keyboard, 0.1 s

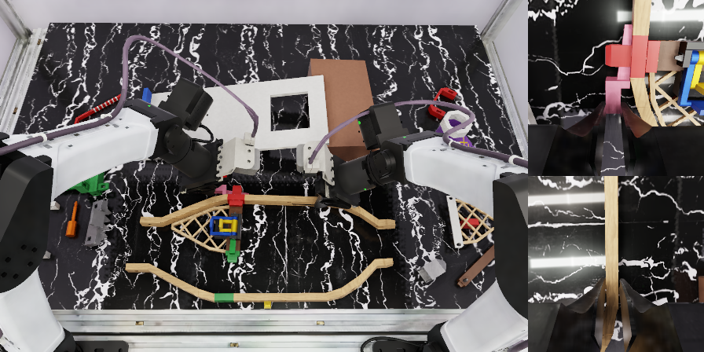R 118 703 302, -71 71 2, 2 -1 100, 13. L -94 703 328, 49 87 -2, -1 -2 -100, 13. Camera 724, 1 89 45, 100 -1 0

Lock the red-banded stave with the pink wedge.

R> d1 x13 L> a2 f1 x13
